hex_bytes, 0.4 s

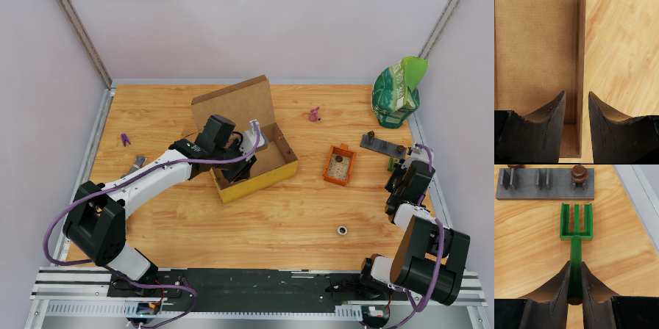R 451 897 472, 33 49 81, 92 1 -38, 13. L -14 823 450, 66 71 26, 41 -5 -91, 23. Camera 956, -1 87 50, 100 1 0

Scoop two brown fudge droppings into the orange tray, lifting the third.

83780A873800800800FFF800800800800800800BA4
